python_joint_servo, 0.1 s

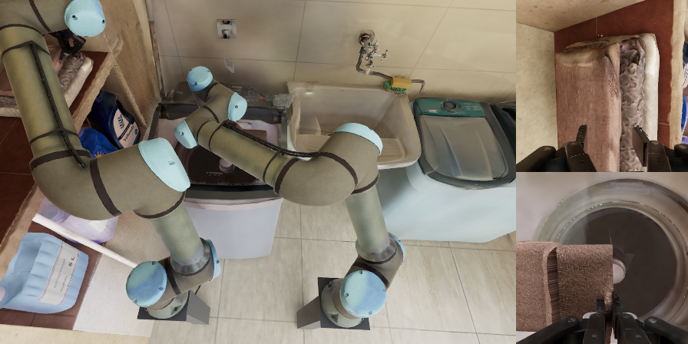R joints -37 -123 -68 -79 81 54, 571 162 186, 12 -9 -99, 1 100 -9, 9. L joints -62 -101 -58 -91 122 216, 545 603 553, 1 60 -80, -3 -80 -60, 50. Camera -138 5 1059, 53 0 -85, 4 -100 2
right.servo_j([-0.640, -2.152, -1.195, -1.374, 1.408, 0.944])
right.gripper.move(0.009)
left.servo_j([-1.086, -1.769, -1.004, -1.585, 2.134, 3.776])
left.gripper.move(0.050)

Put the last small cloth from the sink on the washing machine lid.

right.servo_j([-0.628, -2.182, -1.166, -1.374, 1.408, 0.955])
right.gripper.move(0.000)
